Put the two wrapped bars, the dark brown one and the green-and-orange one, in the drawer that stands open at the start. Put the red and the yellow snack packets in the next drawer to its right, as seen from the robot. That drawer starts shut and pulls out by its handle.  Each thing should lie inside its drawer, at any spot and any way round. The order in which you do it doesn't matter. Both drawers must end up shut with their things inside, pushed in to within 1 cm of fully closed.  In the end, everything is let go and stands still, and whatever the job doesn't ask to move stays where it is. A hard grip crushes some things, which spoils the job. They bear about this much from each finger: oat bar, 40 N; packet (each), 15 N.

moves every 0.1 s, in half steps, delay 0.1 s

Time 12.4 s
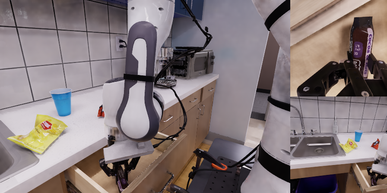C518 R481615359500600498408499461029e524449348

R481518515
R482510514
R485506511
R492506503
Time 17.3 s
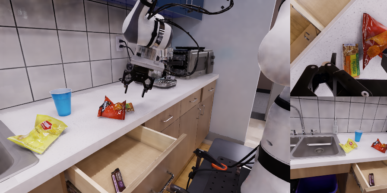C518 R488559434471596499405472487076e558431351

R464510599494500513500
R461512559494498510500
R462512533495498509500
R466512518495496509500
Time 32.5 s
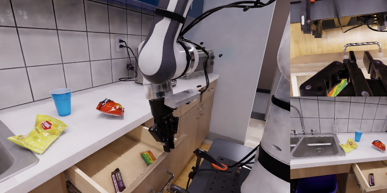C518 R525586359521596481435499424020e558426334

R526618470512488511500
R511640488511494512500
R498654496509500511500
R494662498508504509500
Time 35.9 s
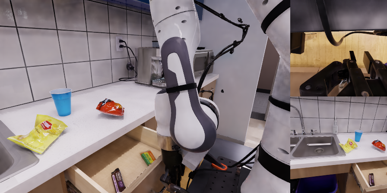C518 R528620356511599491439500421020e527451356

R484500512
R482502514
R480502514
R463504524501500501500
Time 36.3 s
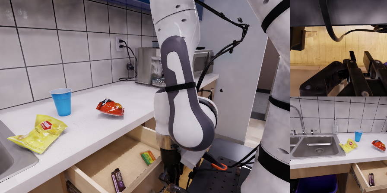C518 R527620356511599491439500421020e527450356

R447504533505500507500
R415504553509500514500
R388504569514500520500
R363504582522500527500
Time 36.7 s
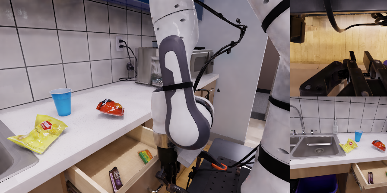C518 R522620360508599494440500420020e527450355

R345504590526500534500
R341508592529502536500
R344514592529502536500
R352518588528502535500
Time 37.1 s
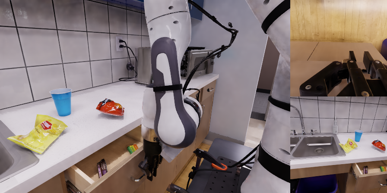C518 R503618372492600506440500420020e524453355

R359520587525502532500
R379522577520502526500
R392522568517502520500
R411522558514504515500
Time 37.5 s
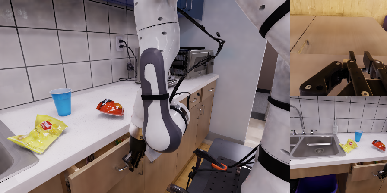C518 R487618381479597515440499420020e520458355

R428520548511504512500
R438520544510504509500
R443518540510502509500
R447518539509502508500
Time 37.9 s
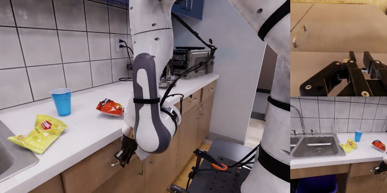C518 R479618387475595518440499420020e518461355

R448518537508502509500
R458518530506504508500
R466518523506504505500
R476518519504504504500
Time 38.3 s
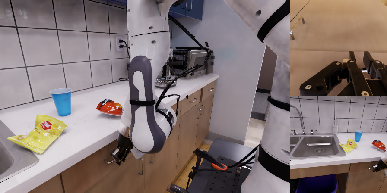C518 R475618389473594520440500420020e517462355

R480518514504504504500
R482516514504504504500
R482516514504504504500
R484514512
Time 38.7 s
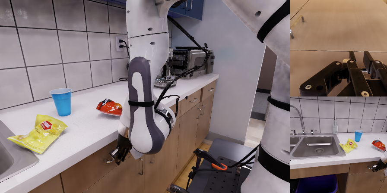C518 R475619390473594521439500420020e516463355

R484510512
R487506512
R488502511
R488500511
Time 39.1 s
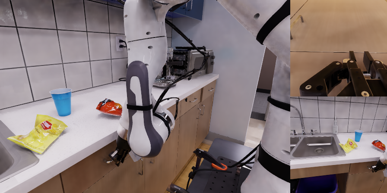C518 R474621390472594521439500421020e515465355

R489498509
R489498509
R489498509
R518492495499500499500
R545488479497500495500
R596470464491500489508
R644452449486502482508
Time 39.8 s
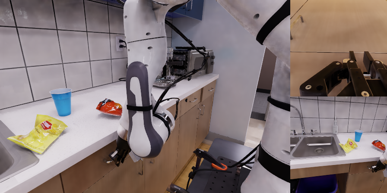C518 R476621389473594521439500421022e517463356

R659408475480516480506
R655370503476526482500
R638338531473536482500
R626320545472544483500
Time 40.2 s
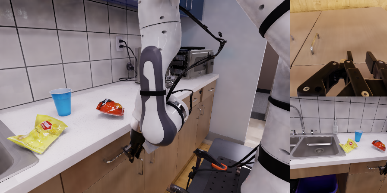C518 R494610392482597516429499430028e530451356

R625322552472548483500
R628332554475546483500
R637360565480552493500
R639390572486556504500
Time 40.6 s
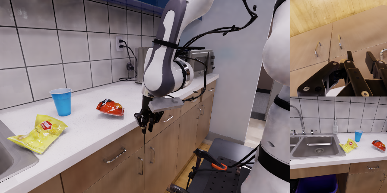C518 R508585408489599509412495453028e555433352

R632428574490564518500
R624458575493570526500
R615484578495574533500
R607496587498576536500
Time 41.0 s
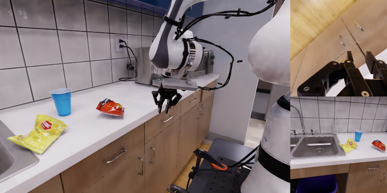C518 R526575424481597513402482490028e566428347

R600518604501572538500
R597540620501566541500
R573560607503548542500
R552572592505532542500
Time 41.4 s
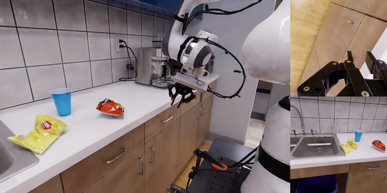C518 R542575440469592525411462526028e572431354

R532576576507522543500
R518572567510518543500
R519588584515522556500
R525604602520528565500
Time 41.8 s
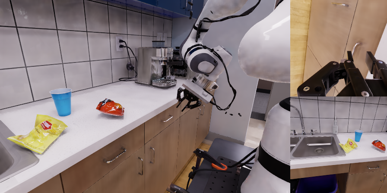C518 R548585451454582534426443536028e584441369

R514612611519524560500
R504618613517518544500
R482598590512510529500
R459574571508504518500
